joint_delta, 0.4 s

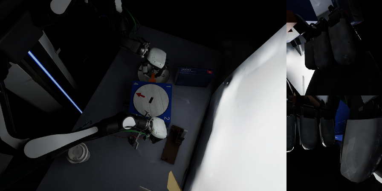R joints -17 -89 83 -47 -29 -15, 486 -24 54, -37 30 -88, -90 -37 25, 15, tips 44 94 69, 47 52 74, 26 77 10, 41 75 -2, 54 74 -18. L joints 40 -43 35 -82 -57 104, 391 231 111, 25 -67 -70, 94 35 0, 15, tips 40 -91 73, 40 -49 76, 23 -72 14, 36 -75 1, 53 -72 -12. Camera 560 -223 948, -18 37 -91, 90 44 0

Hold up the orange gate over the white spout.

R494563536654568337485t500500500i500500500 L546459524531475453485t500500500i500500500
